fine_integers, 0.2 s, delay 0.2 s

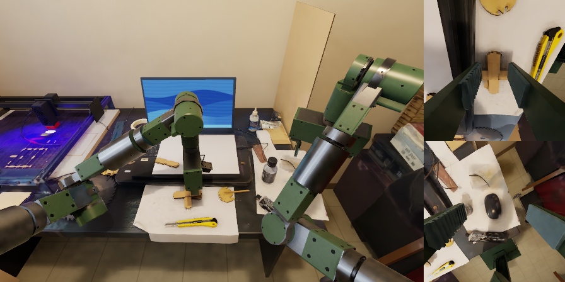R 545 -290 156, 23 -14 -96, -51 -86 0, 86. L 521 52 59, -1 0 -100, -99 -11 1, 36. Base. Head 0 40. Camera 137 -1 559, 77 0 -64, -1 -100 0
54514,-29047,15603,29352,-8001,4058,8600,52128,5233,5852,23428,-20888,-112,3643,0,0,0,0,6969

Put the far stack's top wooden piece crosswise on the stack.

54515,-29048,15598,29363,-8010,4050,8600,52597,5473,5988,23091,-21242,-129,3641,0,-2,-2,0,6961
